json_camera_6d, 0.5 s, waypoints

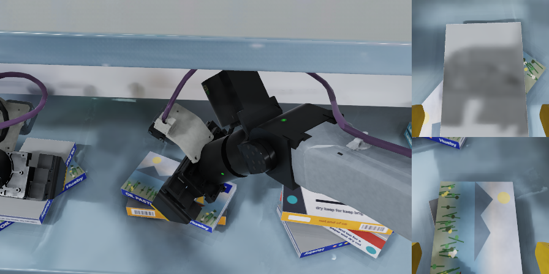R -39 57 634, -61 26 75, 45 -66 60, 93. L -277 53 642, 4 13 99, 99 12 -6, 93. Camera 558, 0 -70 -72
{"right": {"position": [-0.039, 0.057, 0.634], "rotation": [-0.651, -0.702, -0.287, 0.451, -0.662, 0.598], "gripper": 0.093}, "left": {"position": [-0.277, 0.053, 0.642], "rotation": [0.127, -0.984, 0.127, 0.991, 0.121, -0.058], "gripper": 0.093}}

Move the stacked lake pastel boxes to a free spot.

{"right": {"position": [-0.040, 0.074, 0.656], "rotation": [-0.681, -0.699, -0.219, 0.453, -0.637, 0.623], "gripper": 0.093}, "left": {"position": [-0.277, 0.053, 0.642], "rotation": [0.128, -0.984, 0.127, 0.991, 0.122, -0.059], "gripper": 0.093}}
